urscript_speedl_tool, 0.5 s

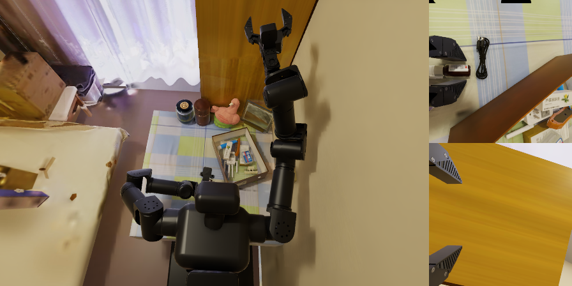R 200 536 819, -5 -13 99, 96 -27 2, 108. L -1 1405 435, 9 91 41, 98 0 -20, 37. Camera 1429, 2 89 45, 100 -2 0

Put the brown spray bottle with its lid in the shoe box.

speedl(in_tool([0.000, 0.000, 0.000, 0.00, 0.00, 0.00]), a=5) # right
rq_move(0) # right
speedl(in_tool([0.012, 0.000, -0.030, -0.01, 0.00, 0.00]), a=5) # left
rq_move(255) # left
